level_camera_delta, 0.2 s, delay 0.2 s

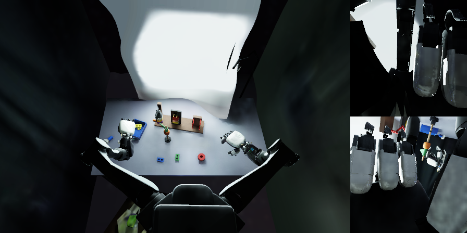R 320 1141 457, -66 73 -19, 49 22 -85, 55, tips 42 116 75, 45 36 81, 22 79 11, 36 77 -2, 48 77 -19. L -299 1119 552, 2 94 34, -1 -34 94, 32, tips 19 -102 81, 20 -43 82, 16 -73 18, 32 -72 8, 49 -71 -4. Camera 1248, 0 86 51, 100 0 0

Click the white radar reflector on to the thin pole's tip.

R500500500500500500505t500500500i500500500 L453520511495476485507t500501500
